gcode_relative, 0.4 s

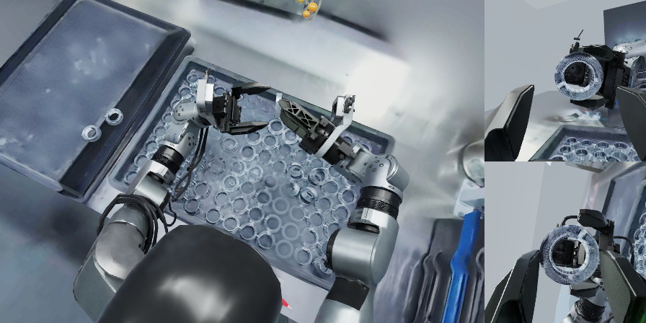R 368 69 228, 16 98 9, 19 6 -98, 42. L 364 103 216, 34 -83 45, -90 -42 -9, 66. Camera 102 -3 710, 28 16 -94, 50 -87 0

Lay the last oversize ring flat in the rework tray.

T1 G91 G1 X0.0 Y0.0 Z0.0 A0.0 B0.0 C0.0 S25.0
T2 G91 G1 X2.0 Y-8.6 Z4.5 A0.0 B0.0 C0.0 S66.3
